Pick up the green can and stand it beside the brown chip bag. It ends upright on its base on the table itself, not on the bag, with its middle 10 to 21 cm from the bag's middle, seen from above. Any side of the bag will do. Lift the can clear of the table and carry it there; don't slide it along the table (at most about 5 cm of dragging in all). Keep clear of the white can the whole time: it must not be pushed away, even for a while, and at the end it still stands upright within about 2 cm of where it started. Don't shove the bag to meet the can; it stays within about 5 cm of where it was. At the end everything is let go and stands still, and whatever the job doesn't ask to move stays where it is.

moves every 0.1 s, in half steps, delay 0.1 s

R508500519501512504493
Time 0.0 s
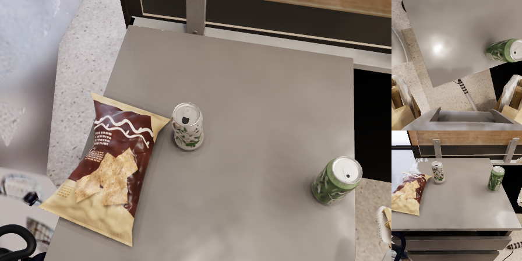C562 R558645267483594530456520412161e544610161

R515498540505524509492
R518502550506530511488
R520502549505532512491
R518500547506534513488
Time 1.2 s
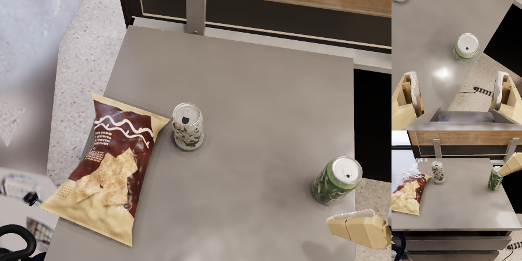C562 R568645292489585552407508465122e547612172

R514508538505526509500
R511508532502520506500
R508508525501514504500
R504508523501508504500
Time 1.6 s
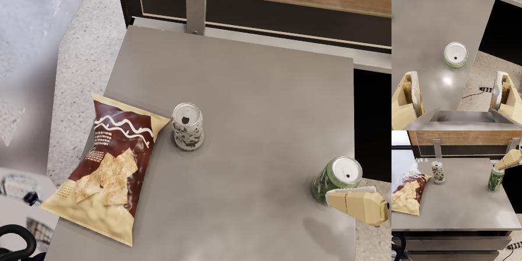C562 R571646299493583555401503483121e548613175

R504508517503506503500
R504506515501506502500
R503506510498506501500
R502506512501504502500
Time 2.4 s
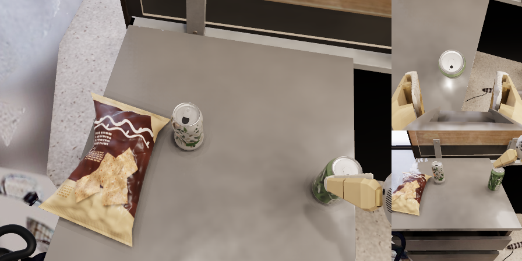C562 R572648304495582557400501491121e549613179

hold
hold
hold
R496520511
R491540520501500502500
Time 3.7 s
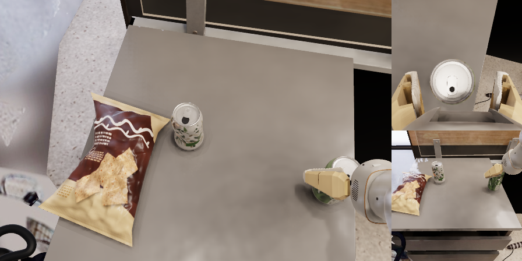C562 R570668314495581558400500491121e551616185

R498514504498500501460
R498506501498500501460
R500502500500500500460
R500500500500500500460
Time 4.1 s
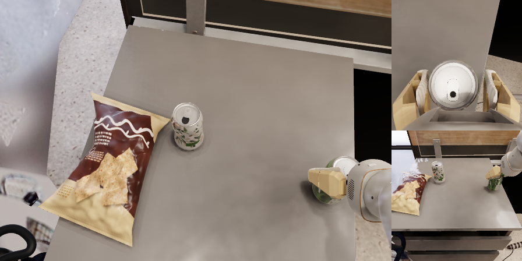C562 R569671315494582557400499491081e551616186

R500500500500500500460
R500500500500500500460
R500500500500500500460
R500500500500500500460
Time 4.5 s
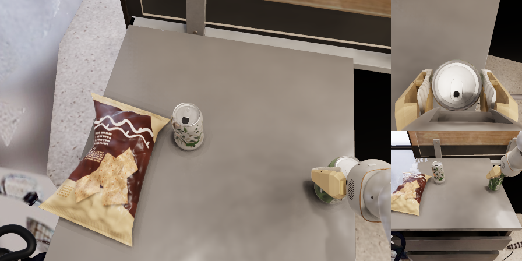C562 R569671315494582557400499491074e551616186

R500484500
R500468500
R500440503
R500418503
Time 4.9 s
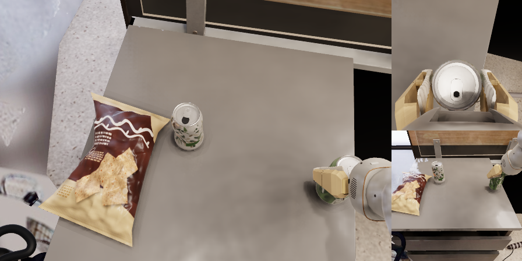C562 R570668314494583556400499491074e551616187

R498440504
R498472504
R498490501
R498490501
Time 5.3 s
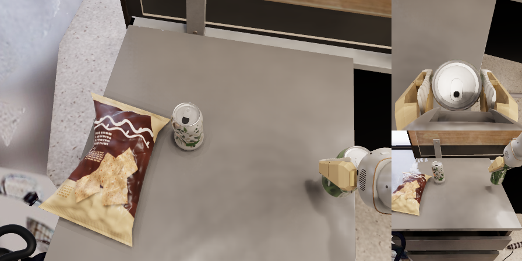C562 R570660315494582556400499491074e551616188

R498490501
R498490501
R498492501
R500494500
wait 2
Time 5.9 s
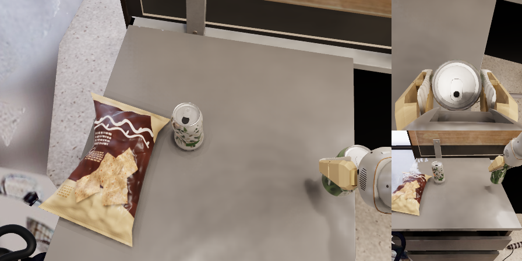C562 R570659315494582557400499491074e550616187

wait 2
R475496498
R448494494
R428492495
R425492495
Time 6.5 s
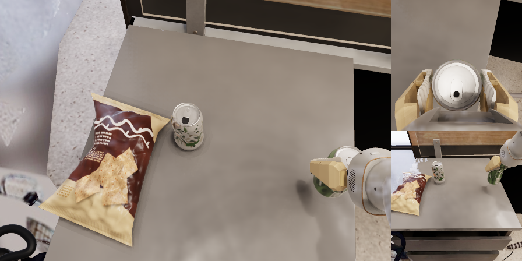C562 R563659314495582557400499492074e549614186

R424494493
R452496496
R452496496
R440500493
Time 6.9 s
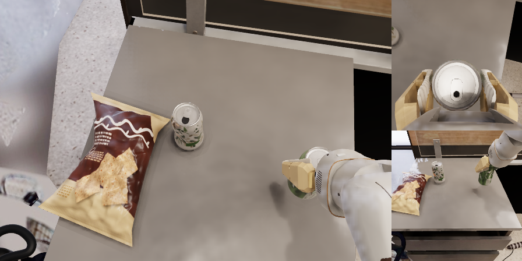C562 R551657313494582557400499492074e547612183

R421498493
R451498497
R451498497
R438502494
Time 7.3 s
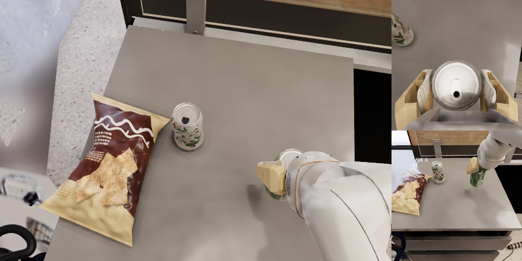C562 R540657312494582557400499492074e545611181

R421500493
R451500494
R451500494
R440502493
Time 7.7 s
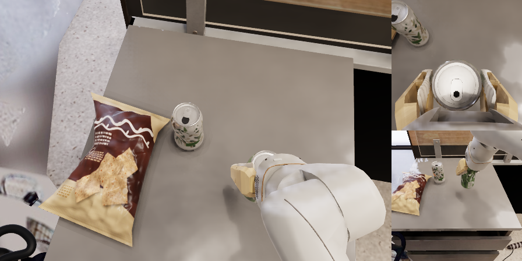C562 R528657311494582557400499492074e543611180

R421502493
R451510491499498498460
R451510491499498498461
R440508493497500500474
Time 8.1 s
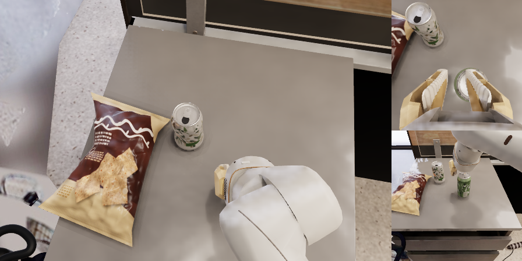C562 R516656310494581558400499492018e542610180

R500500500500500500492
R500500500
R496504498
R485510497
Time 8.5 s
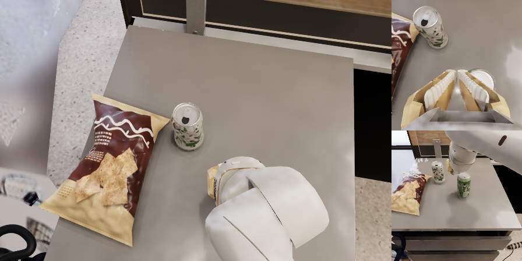C562 R513654309494580559400498493000e542610180

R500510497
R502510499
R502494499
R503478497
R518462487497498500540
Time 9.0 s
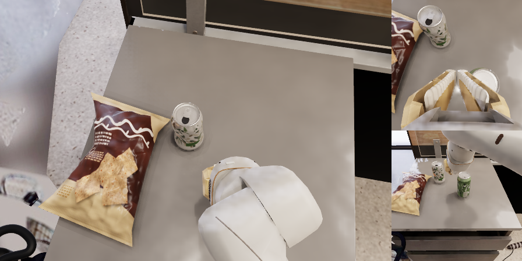C562 R512653309494581559400499492000e542610180

R535458473497496500540
R545474470499498498540
R542494473499500498540
R535504476496500498540
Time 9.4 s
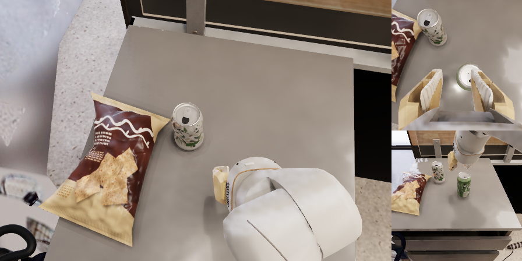C562 R518646304493581558401499489052e542610177

R530504480496498498540
R521504485497498500540
R518508490500500500529
R515514496499500498514
